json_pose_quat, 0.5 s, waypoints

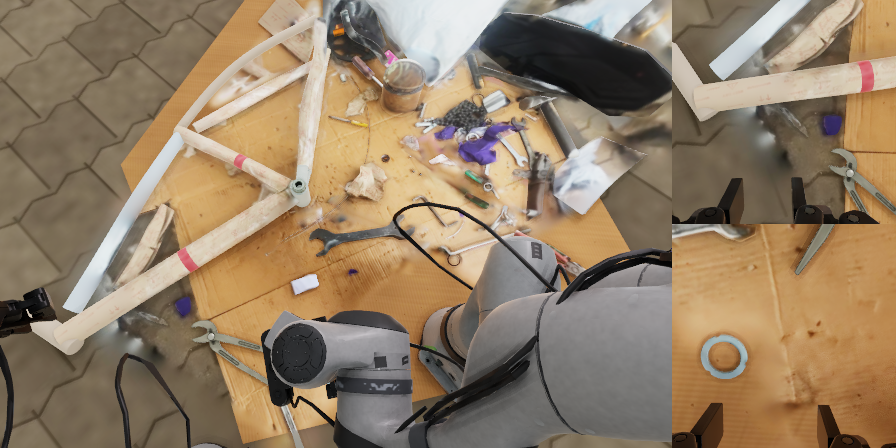R 91 -39 114, -2 -11 -99, 97 -25 1, 61. L 329 328 362, 18 0 -98, 0 -100 0, 33. Camera 57 -29 951, 32 -17 -93, -46 -89 0
{"right": {"position": [0.091, -0.039, 0.114], "rotation": [0.036, 0.789, 0.612, -0.040], "gripper": 0.061}, "left": {"position": [0.329, 0.328, 0.362], "rotation": [0.002, 0.996, 0.001, 0.089], "gripper": 0.033}}

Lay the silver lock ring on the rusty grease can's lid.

{"right": {"position": [0.040, -0.020, 0.086], "rotation": [0.032, 0.792, 0.608, -0.041]}, "left": {"position": [0.327, 0.327, 0.362], "rotation": [0.002, 0.996, 0.002, 0.087]}}
